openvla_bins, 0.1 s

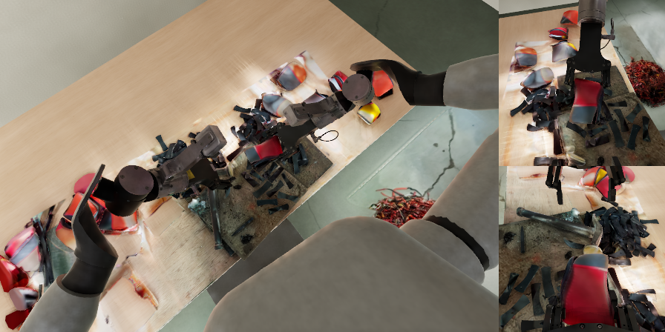R 61 -48 753, -74 48 46, -43 -87 22, 52. L -68 4 688, 56 -16 81, 54 82 -22, 70. Camera 834, 0 -32 -95

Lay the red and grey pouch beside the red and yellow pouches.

148 123 132 120 135 148 42 110 136 124 128 128 128 254
